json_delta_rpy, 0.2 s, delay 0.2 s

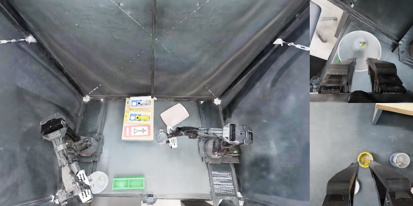R 51 -98 68, -10 48 -87, 98 21 0, 14. L -226 350 173, 2 1 -100, 87 50 2, 19. Camera -164 1 1135, 44 -2 -90, 1 -100 3

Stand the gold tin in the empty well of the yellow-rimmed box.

{"right": {"position": {"x": -0.4, "y": -1.3, "z": -6.2}, "rotation": {"roll": 1.5, "pitch": 0.0, "yaw": -1.7}, "grip": 0.87}, "left": {"grip": 0.32}}
